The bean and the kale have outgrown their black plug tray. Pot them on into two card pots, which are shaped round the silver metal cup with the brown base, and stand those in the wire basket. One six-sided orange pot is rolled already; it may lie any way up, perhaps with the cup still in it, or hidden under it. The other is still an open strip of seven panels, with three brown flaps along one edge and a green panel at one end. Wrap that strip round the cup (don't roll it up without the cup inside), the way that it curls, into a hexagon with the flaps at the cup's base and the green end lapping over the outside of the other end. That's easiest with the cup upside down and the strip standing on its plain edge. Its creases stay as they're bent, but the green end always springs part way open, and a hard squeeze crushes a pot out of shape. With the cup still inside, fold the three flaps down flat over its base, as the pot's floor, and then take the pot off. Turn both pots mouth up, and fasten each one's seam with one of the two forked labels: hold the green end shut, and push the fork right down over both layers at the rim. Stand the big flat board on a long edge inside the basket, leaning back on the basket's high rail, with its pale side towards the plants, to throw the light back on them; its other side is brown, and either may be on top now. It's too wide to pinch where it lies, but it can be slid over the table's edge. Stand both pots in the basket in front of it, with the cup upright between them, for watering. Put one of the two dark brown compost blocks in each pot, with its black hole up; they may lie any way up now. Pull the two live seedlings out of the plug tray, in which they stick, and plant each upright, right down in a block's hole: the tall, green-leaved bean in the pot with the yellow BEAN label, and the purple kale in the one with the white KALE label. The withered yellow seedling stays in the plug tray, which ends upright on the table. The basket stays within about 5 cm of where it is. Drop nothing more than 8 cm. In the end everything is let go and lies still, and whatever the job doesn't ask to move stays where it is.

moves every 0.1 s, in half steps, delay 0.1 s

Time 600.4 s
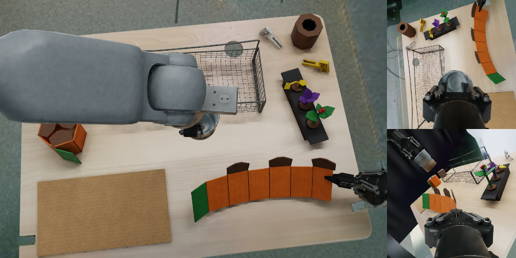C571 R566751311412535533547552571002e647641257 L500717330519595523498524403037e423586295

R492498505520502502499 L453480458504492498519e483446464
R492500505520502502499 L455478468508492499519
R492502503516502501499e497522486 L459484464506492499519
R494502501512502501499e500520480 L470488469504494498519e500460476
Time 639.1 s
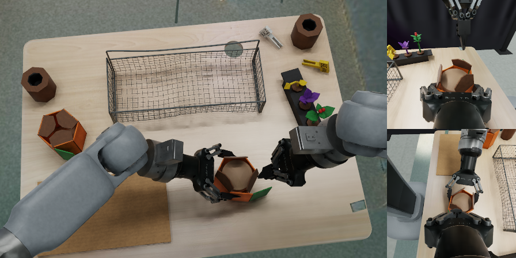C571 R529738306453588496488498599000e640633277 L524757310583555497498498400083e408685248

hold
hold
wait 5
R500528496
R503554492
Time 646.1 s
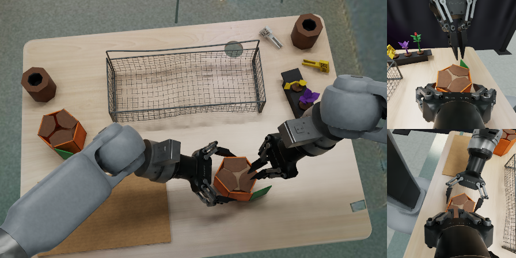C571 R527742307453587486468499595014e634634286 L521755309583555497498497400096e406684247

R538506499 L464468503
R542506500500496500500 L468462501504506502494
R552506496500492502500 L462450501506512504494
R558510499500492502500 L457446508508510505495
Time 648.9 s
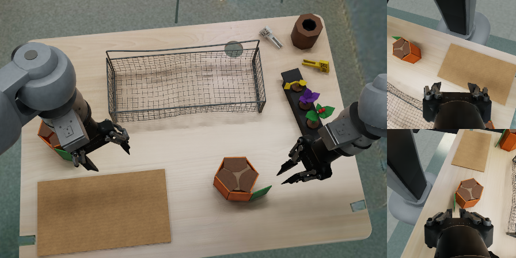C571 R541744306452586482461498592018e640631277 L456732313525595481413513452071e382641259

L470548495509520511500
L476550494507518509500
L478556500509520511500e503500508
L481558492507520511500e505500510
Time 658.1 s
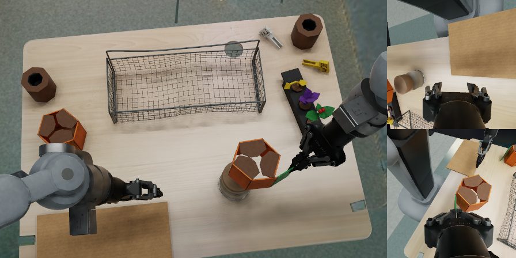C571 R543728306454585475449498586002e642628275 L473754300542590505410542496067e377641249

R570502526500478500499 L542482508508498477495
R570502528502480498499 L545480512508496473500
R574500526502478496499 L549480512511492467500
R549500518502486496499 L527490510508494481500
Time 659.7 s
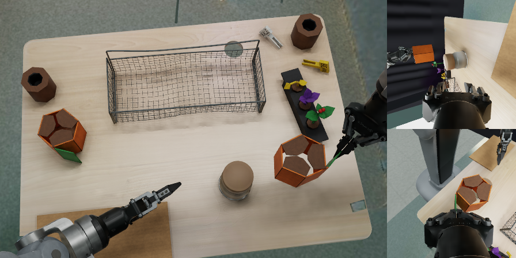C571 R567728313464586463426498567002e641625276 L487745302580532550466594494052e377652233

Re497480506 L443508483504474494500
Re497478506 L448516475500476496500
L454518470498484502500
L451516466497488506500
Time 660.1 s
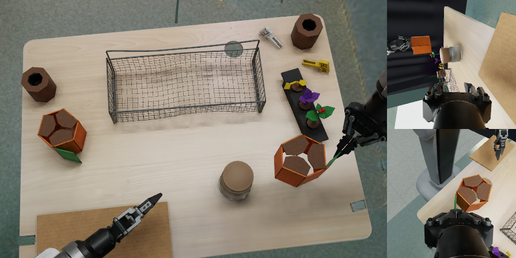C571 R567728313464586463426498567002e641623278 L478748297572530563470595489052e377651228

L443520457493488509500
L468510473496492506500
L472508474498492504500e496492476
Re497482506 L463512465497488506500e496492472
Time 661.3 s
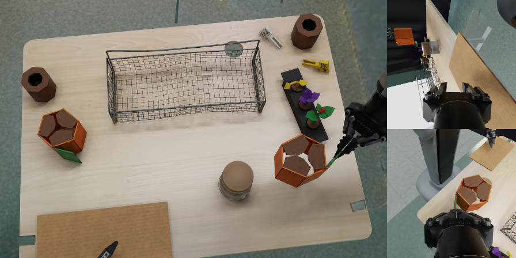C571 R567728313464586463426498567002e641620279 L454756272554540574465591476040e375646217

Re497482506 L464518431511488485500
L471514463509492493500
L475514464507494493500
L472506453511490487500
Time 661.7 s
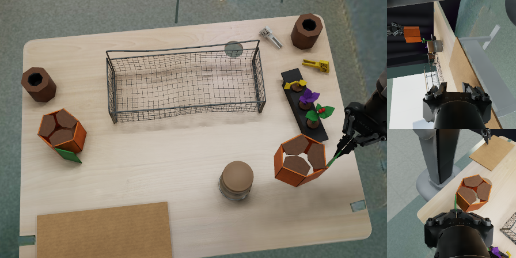C571 R567728313464586463426498567002e640619279 L449758262552530580476595481040e378653210

L468516431511490487500
L475514460507494493500e522524452
L476520472509492491500e535536445
L478520474515486485500
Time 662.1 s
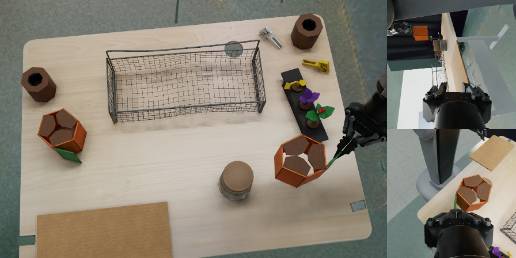C571 R567728313464586463426498567002e640618279 L446759252550519585486598486040e383660202

Re498486504 L483530464511488487500
Re498486504 L487532485509492493500
L492530505508492495500e557536439
L495526512508492495500
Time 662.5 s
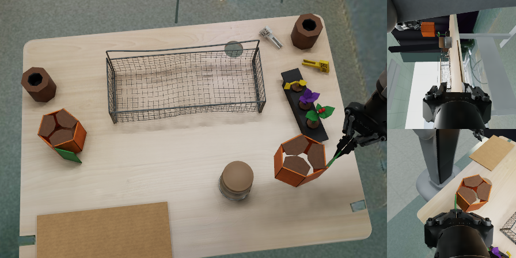C571 R567728313464586463426498567002e640617280 L445764247546508589496600493040e393670192

L491522509504492496500
L489518509504494498500
L497514506504496496500e552522458
L495516508504494496500e562524455
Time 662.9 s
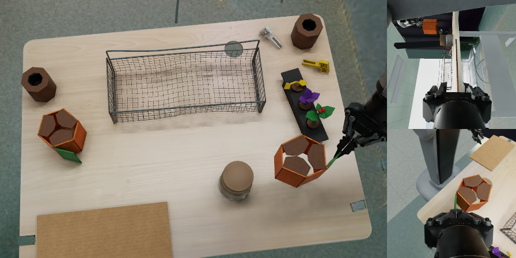C571 R567728313465586463426498567002e640617280 L446768248543503590501600497040e404675183

L491518507504492496500
L489514507504494498500
Re498488504 L488508505
Re498488504 L486502505e498500502
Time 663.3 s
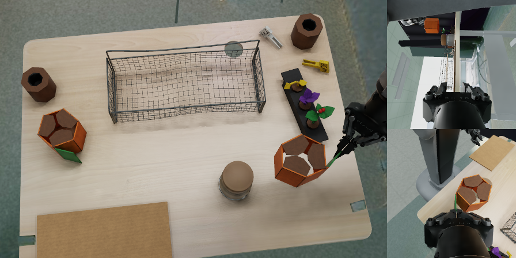C571 R567728313464586463426498567002e640617280 L448770248541499591504600499040e415679176

L492500503e492498505
L498500504
L498498504
Le494498503
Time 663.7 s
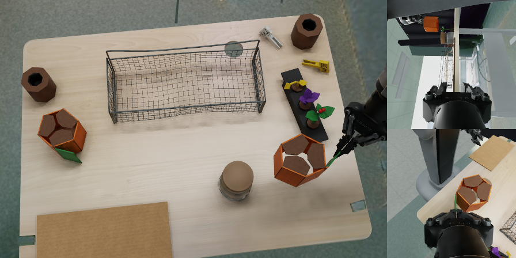C571 R566728313464586463426498567002e639616281 L446770248540499592503600499040e416679175

hold
hold
hold
hold
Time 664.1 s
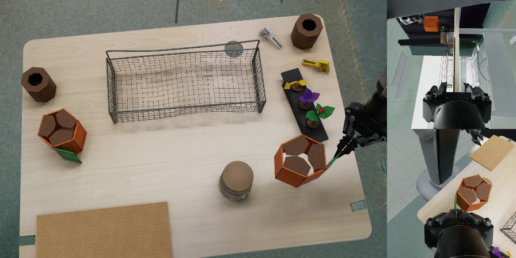C571 R567728313464586463426498567002e639616281 L446770249540499592503600499040e416679175

L507500515
L512500527
L513498531500498500500
L510496527
L508496521
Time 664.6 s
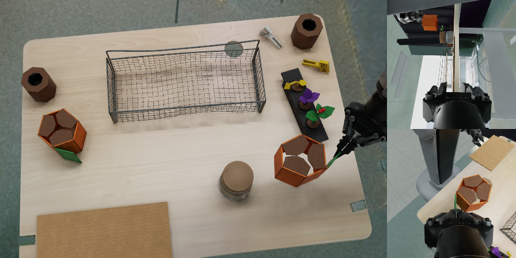C571 R567728313464586463426498567002e639615281 L448771253540500592503600499040e416680175

L505498514e511500491
L503500514e513502491
L503500514
L507500515
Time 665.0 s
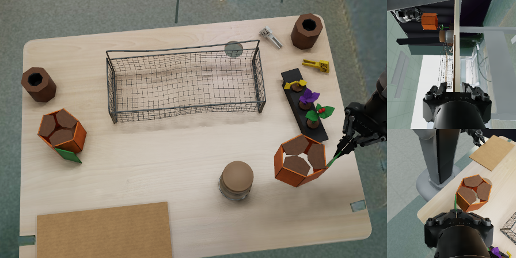C571 R567728313464586463426498567002e639615281 L448770255539500592503600499040e417680175

L507498515
L505498510500500500461
L504498504500500500461
L502500502500500500473
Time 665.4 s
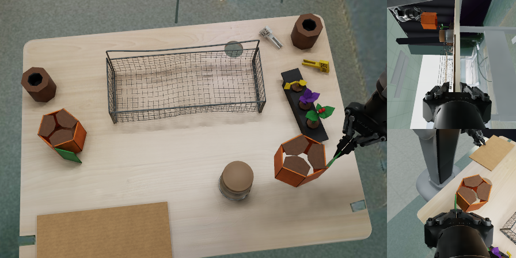C571 R567728313464586463426498567002e639615281 L450770258539500592503600499019e417680175

L500500500500500500492
hold
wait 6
L500476504
L497452506
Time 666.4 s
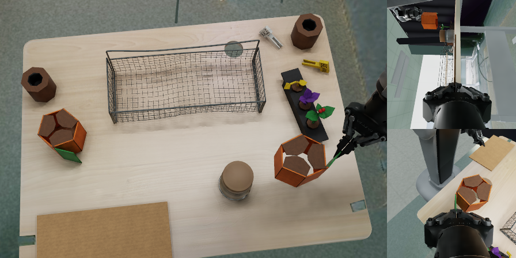C571 R567728313464586463426498567002e639615281 L450770258539500592503600498005e416678174

L496414520
L501390534
L502378546
L504378550504500496497
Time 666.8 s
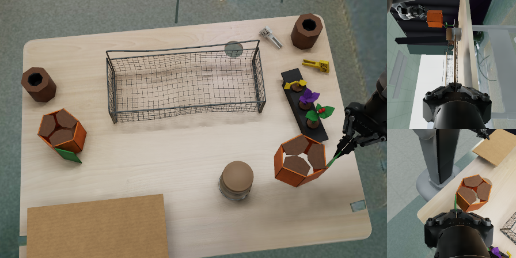C571 R567728313464586463426498567002e639615281 L448756261539502592502600497005e406666169

L503388564
L502398574e459448507
L499404584e463460515
L497408586
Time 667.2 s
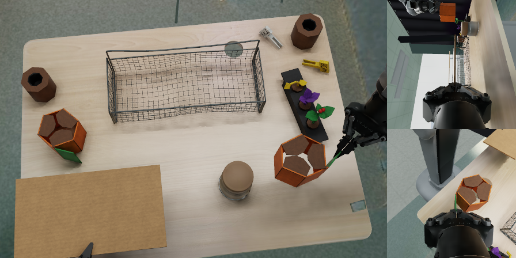C571 R567728313464586463426498567002e639615281 L447737274539502592502600497005e396654170

L511416585
L523424582
L538442569494500497497
L547454558486502497497
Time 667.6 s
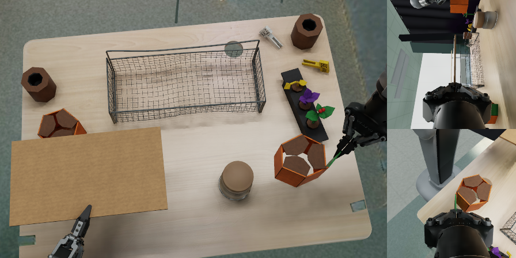C571 R567728313464586463426498567002e639615281 L448725288539502592503600497005e391649173

L552460547484502495497
L556464545486502495497
L560468545486500495497
L564468546486500495497
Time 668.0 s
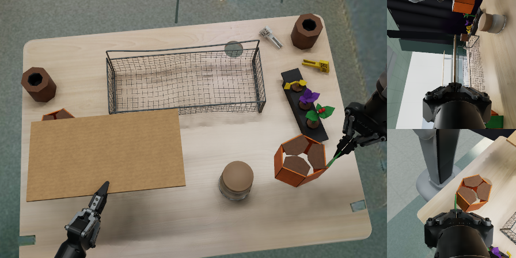C571 R567728313464586463426498567002e639615281 L457719298540513591503599484005e387647177

L544474528492502495497
L542474530492502495497
L549484536486500499497
L562468547486500497497
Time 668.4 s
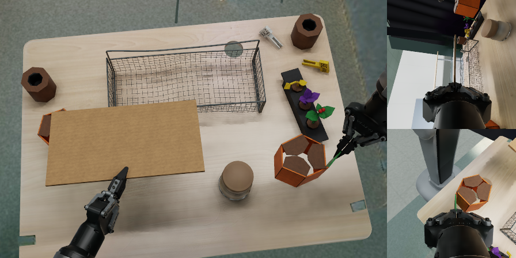C571 R567728313464586463426498567002e639615281 L467717306540523589504596473005e388652180

L544472530492500495497
L542472530492500495496
L551484534486500497497
L564468546486502495496
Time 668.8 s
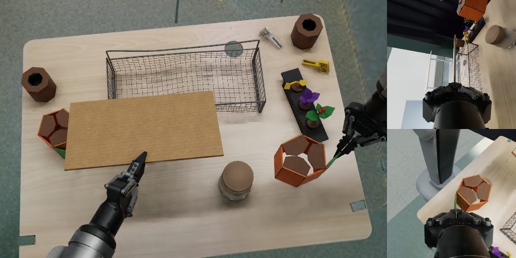C571 R567728313464586463426498567002e639615281 L475715311540531586505593465005e390659183

L542474530492502495496
L539474531492500495497
L549486536486500497497
L562470549486502495497
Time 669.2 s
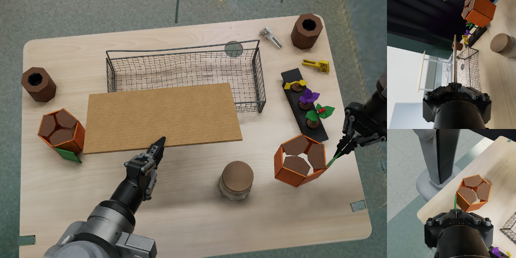C571 R567728313464586463426498567002e639615281 L485712319541540582507589454005e396672191

L537478531492502497496
L529482539488500497496e548556546
L530496551474500498496e566572576
L520482552486498497496
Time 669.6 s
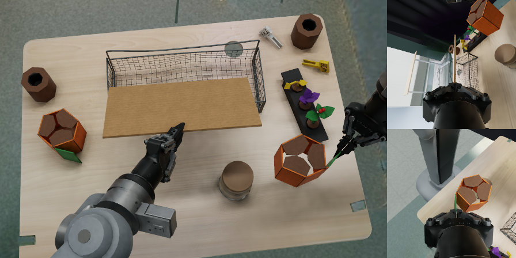C571 R567728313464586463426498567002e639615281 L494710326543549576507582443005e403684203

L505492555482498496496
L503512556468500497496
L495500580466498497496e553532627
L489506579464498497496e556522625
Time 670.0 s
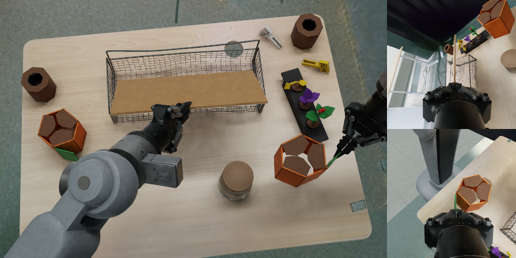C571 R567728313464586463426498567002e639615281 L496709337544562565509569429005e412692223

L491512580464498495496
L487516581464498497496
L488526573464498497496
L488532569466498497496
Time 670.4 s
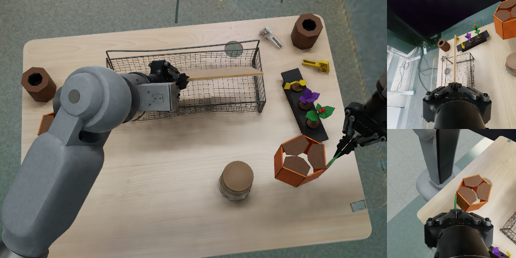C571 R567728313464586463426498567002e639615281 L494711351546575547510548413005e421692247

L493542556470498497496
L494540548476498498496e498460570
L495536536478500498496e487458559
L488522525488498501496
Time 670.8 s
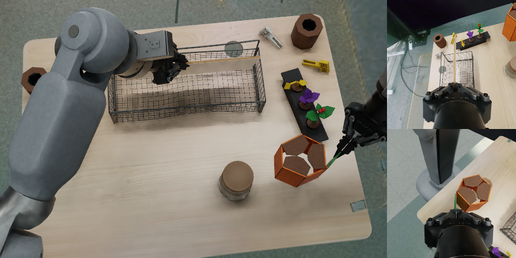C571 R567728313464586463426498567002e639615281 L494718361548582531511530405005e424686263

L492518517492500501496
L501518514490500499496
L500516520490500499496e489472531
L499514516492500499496e482468529
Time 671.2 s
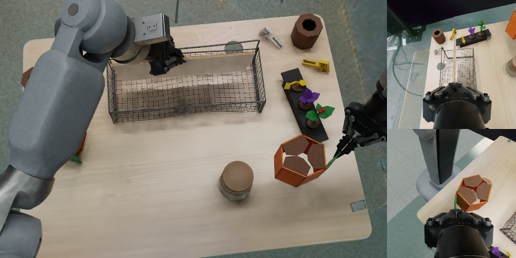C571 R567728313464586463426498567002e639615281 L493721365548584526512524403005e424683269

L491514515494498501496
L495512514494498501496
L499512514494500499496
L501510512494500499496e492476521
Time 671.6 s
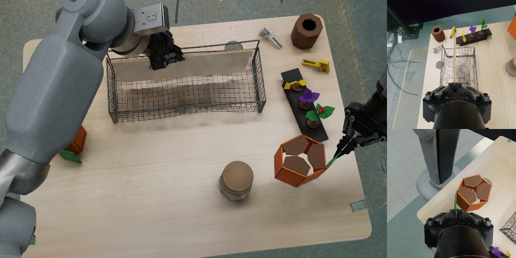C571 R567728313464586463426498567002e639615281 L492723368548585521512518402005e422678274

L499508508e487478515
L495504508
hold
hold
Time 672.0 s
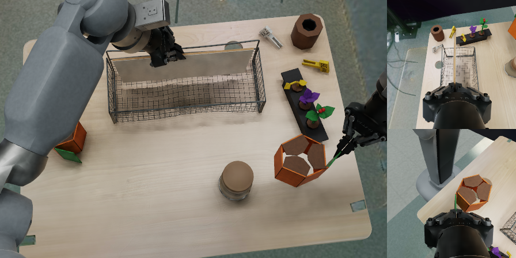C571 R567728313464586463426498567002e639615281 L493724368548586519511515402005e421675276

hold
hold
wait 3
L499506508494500499496
L499512516488500499496
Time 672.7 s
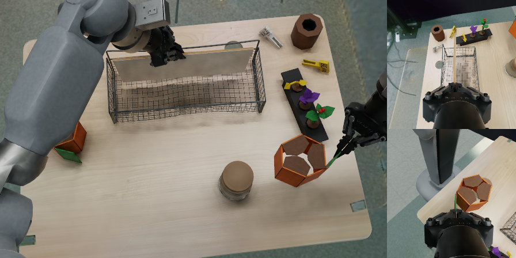C571 R567728313464586463426498567002e639615281 L493725369548586519512515402005e422675277

L498514518488500499496
L495512510492500499496e494472522
L497512506492500499496e488470519
L491512511494500501496
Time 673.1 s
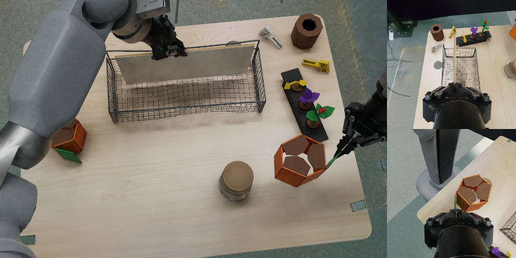C571 R567728313464586463426498567002e639615281 L493726372549586513512508401005e424671282

L495512512492500499496
L499512510492500499496
L497510512492500499496e504468526
L497508506e496474518
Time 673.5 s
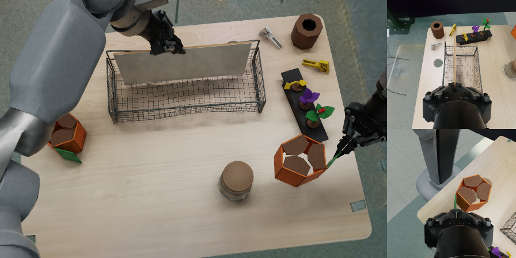C571 R567728313464586463426498567002e639615281 L492728374549587509512504401005e425668285

L490506503
L496504500
hold
L498508498
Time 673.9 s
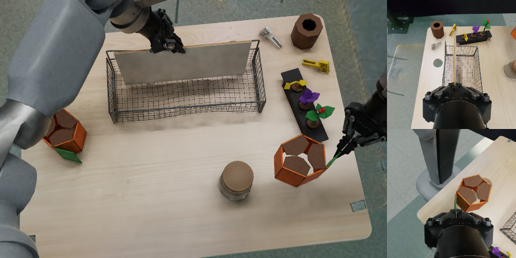C571 R567728313464586463426498567002e639615281 L492729375550587507512502401005e425664287

L500512498
L500514498
L500514500e492488505
L500514500e489484507
L494514499
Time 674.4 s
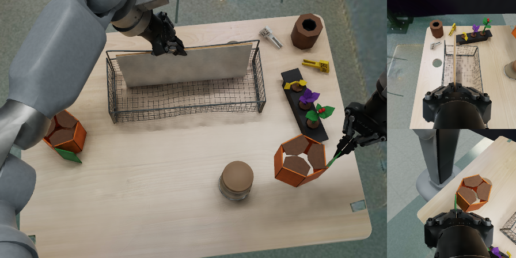C571 R567728313464586463426498567002e639615281 L493731374550586507512501401005e424664287

L496514500
L500500500
L500500500
hold
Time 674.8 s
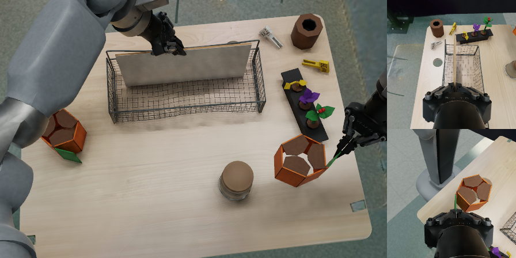C571 R567728313464586463426498567002e639615281 L493731375550586507512502401005e424663288

hold
hold
L500502500500500500514
L500502500500500500511
L500502500500500500508
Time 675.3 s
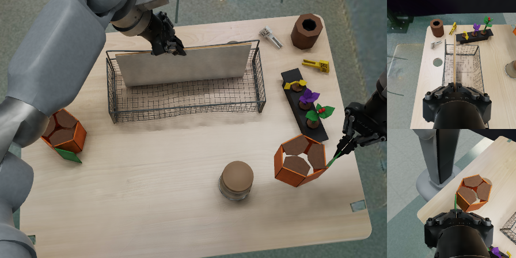C571 R567728313464586463426498567002e639615281 L493732375550587507512502401010e424663288

hold
hold
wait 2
L499498508
L499498516
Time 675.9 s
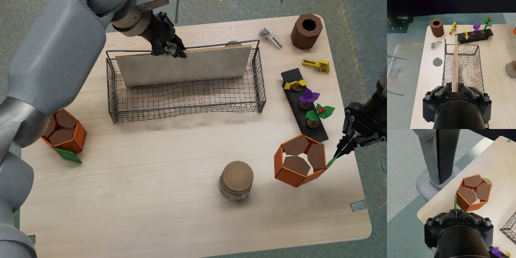C571 R567728313464586463426498567002e639615281 L493732375550587507512502401015e424662288

L496496522
L496498522
L496500520e505474516
L496500518e503474516
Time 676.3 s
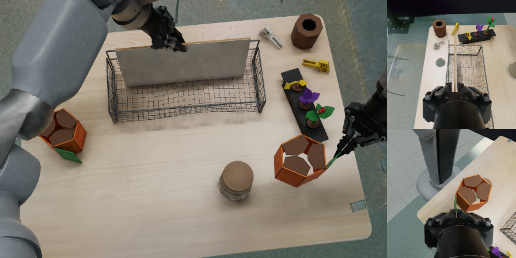C571 R567728313464586463426498567002e639615281 L493731378550586507512502401015e427661290

L491500515
L493500515
L499498514
L499496514
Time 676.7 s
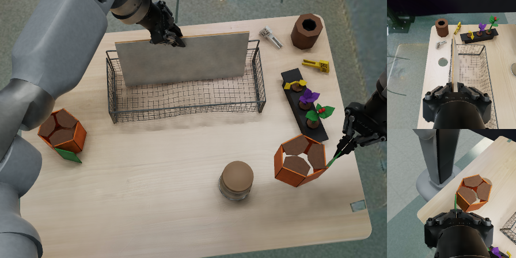C571 R567728313464586463426498567002e639615281 L492732381549587507512502401015e428657293

L497498508500500500512
L500498504500500500512e496488504
L500500500500500500509e494490503
L496498502
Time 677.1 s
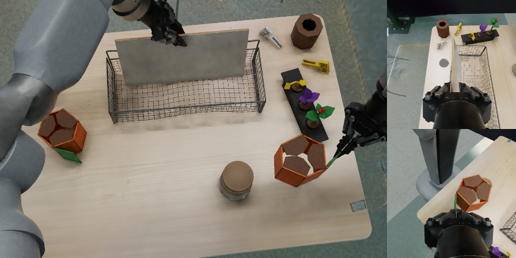C571 R567728313464586463426498567002e639615281 L493731383550586507511502401025e429656295

L496498502
hold
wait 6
R498476502502500500499 L500472500
R497454506504500500499 L500442500
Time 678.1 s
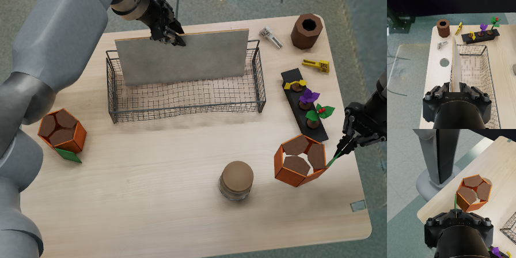C571 R567728313464586463426498567002e639615281 L492731383550587507512502401026e429655295

R483462535518500506499 L501438490503508492500
R473484560531500509499 L502452474505514484500
R479494540524500506499 L496482478503510490500e461494485
R479492540521502508499 L499488468505514486500e460498480
